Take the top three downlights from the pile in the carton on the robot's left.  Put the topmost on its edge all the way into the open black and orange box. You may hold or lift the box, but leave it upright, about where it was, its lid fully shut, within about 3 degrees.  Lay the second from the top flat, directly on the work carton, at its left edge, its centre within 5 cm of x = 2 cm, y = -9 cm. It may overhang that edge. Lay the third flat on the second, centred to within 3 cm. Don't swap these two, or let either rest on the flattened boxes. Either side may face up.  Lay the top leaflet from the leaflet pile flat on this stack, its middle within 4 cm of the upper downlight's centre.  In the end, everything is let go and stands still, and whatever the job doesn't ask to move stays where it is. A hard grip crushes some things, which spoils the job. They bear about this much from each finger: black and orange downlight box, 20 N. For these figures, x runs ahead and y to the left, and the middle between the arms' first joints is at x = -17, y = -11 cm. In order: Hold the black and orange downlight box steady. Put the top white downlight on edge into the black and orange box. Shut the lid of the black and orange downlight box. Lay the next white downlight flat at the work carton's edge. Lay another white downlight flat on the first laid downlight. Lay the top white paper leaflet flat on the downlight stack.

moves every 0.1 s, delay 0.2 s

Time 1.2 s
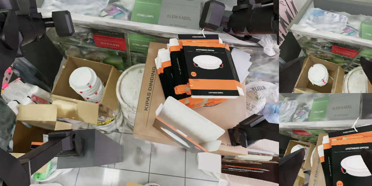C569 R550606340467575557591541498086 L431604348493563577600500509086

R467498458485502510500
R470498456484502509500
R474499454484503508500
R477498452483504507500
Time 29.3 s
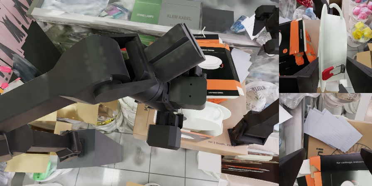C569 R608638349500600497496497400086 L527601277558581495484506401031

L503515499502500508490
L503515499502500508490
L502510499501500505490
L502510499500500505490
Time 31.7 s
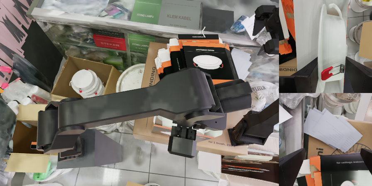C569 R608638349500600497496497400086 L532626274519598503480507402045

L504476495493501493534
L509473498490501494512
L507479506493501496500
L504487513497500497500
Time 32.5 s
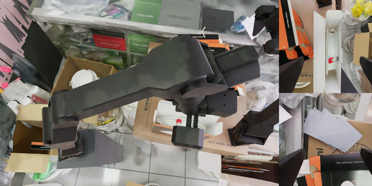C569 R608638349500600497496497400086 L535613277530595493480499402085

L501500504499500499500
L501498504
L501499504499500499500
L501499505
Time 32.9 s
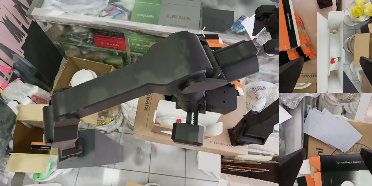C569 R608638349500600497496497400086 L535613278532595493480499402085

hold
hold
hold
hold
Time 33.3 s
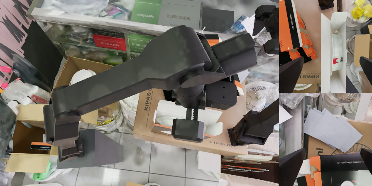C569 R608638349500600497496497400086 L535612280533594492480499402085

L500506500
L499513500
L499515502
L499514502
L499513501
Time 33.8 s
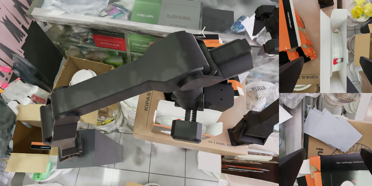C569 R608638349500600497496497400086 L535617280532594492480498402085

L499514501
L499515501
L499515501
L500514501501500501500
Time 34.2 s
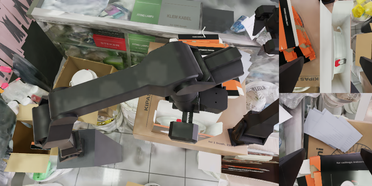C569 R608638349500600497496497400086 L534622280532594492480498402085

L499513501
L499510499
L498509495
L498501493
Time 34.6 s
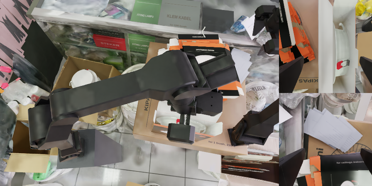C569 R608638349500600497496497400086 L534628280531595492480499402085

L498497492
L499493493
L499493494
L499493494
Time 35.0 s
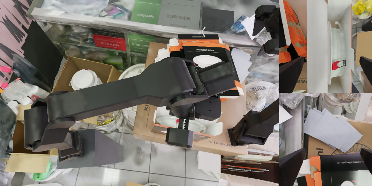C569 R608638349500600497496497400086 L534627277531595492479499402085

L499492493
L498492493
L498493494
L498494493
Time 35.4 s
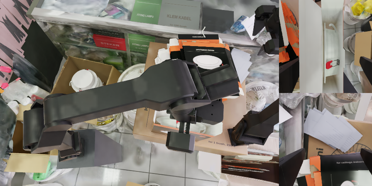C569 R608638349500600497496497400086 L533625274531595492479499402085

L498494493
L498494492
L498495492
L499497491
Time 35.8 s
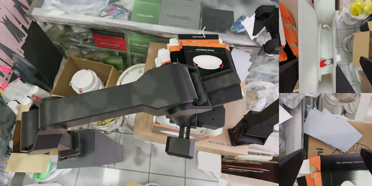C569 R608638349500600497496497400086 L532623271531595492479499402085

L498499492
L498500495
L499501496
L499502495
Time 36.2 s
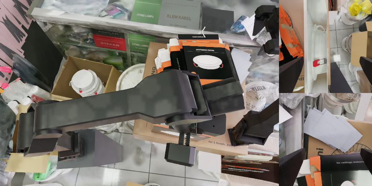C569 R608638349500600497496497400086 L532622268531595493479499402085

L499502494
L499502496
L499503497
L499503497
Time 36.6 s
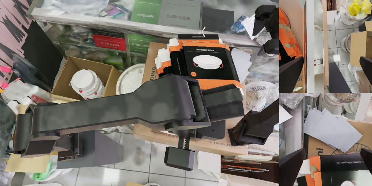C569 R608638349500600497496497400086 L531623266531595493479499402085

L499502497
L499502497
L499503497
L499503497
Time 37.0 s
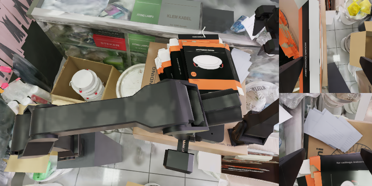C569 R608638349500600497496497400086 L531624265531595492479499402085

L499503498
L499502499
L500502499
L500503499
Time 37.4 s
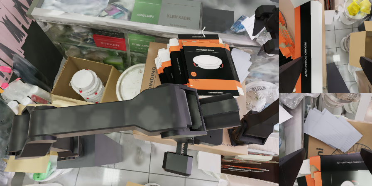C569 R608638349500600497496497400086 L531625263531595492479499402085

L499503499
L499504498
L500502499
hold
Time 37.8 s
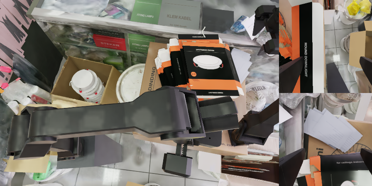C569 R608638349500600497496497400086 L531627263531595492479499402085

hold
hold
hold
hold
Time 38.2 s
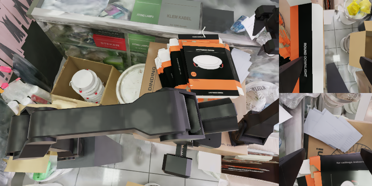C569 R608638349500600497496497400086 L531627263531595492479499402085

L499502500
L499503500
L500505500
L500504500
L500505500
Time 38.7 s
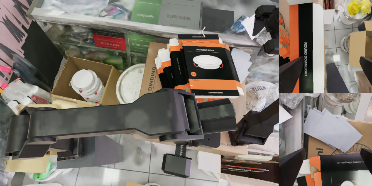C569 R608638349500600497496497400086 L531628263531595492479499402085

L500504500
L500504500
L499505500
L500500500
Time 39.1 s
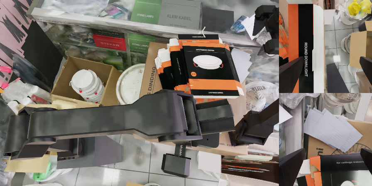C569 R608638349500600497496497400086 L531629263532594493479500402085

L500500500
hold
hold
L490489504503499494500
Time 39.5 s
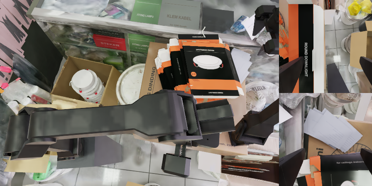C569 R608638349500600497496497400086 L531629263532595493479500402085

L480476508505498488500
L472472511507497485500
L471474513508496484500
L470477513509496484500
